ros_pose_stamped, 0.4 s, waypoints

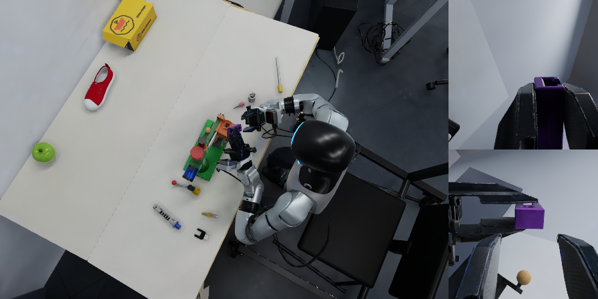R 243 -26 249, 20 70 68, 53 -66 53, 36. L 262 23 290, 62 -46 64, -74 -7 67, 15. Camera 156 274 1159, 11 -21 -97, -88 -47 0
right_pose: {position: {x: 0.2430, y: -0.0255, z: 0.2490}, orientation: {x: -0.196, y: -0.345, z: -0.890, w: 0.222}}
right_gripper: {position: 0.0360}
left_pose: {position: {x: 0.2615, y: 0.0232, z: 0.2900}, orientation: {x: 0.417, y: 0.088, z: 0.600, w: 0.677}}
left_gripper: {position: 0.0155}

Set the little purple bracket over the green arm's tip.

right_pose: {position: {x: 0.2517, y: 0.0023, z: 0.2758}, orientation: {x: -0.193, y: -0.350, z: -0.889, w: 0.225}}
right_gripper: {position: 0.0355}
left_pose: {position: {x: 0.2617, y: 0.0232, z: 0.2898}, orientation: {x: 0.418, y: 0.088, z: 0.600, w: 0.676}}
left_gripper: {position: 0.0000}
